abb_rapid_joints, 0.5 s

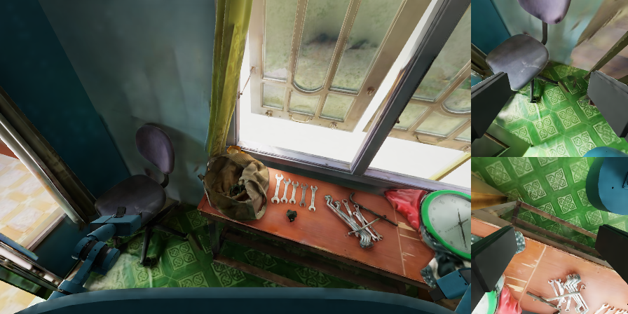R joints 116 -91 118 109 -17 -130 -42, 233 -603 152, 0 0 -100, -9 100 0, 72. L joints -80 -89 105 -100 19 46 -23, 531 429 68, 73 3 -68, 3 -100 -2, 72. Torso joints 403. Base. Head 0 45. Camera 61 0 880, 70 0 -71, 0 -100 0
T_ROB_R: MoveAbsJ [115.8,-91.1,118.5,108.5,-16.7,-130.0,-41.6], vmax, fine, tool0;
T_ROB_R: g_MoveTo 72.0;
T_ROB_L: MoveAbsJ [-80.2,-89.0,104.6,-99.7,19.1,45.7,-22.9], vmax, fine, tool0;
T_ROB_L: g_MoveTo 72.0;
Set_torso [403.0];
Set_base [0.0,0.0,0.0];
Set_head [0.0,44.8];

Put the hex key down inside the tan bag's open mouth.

Set_base [24.2,-0.6,2.1];
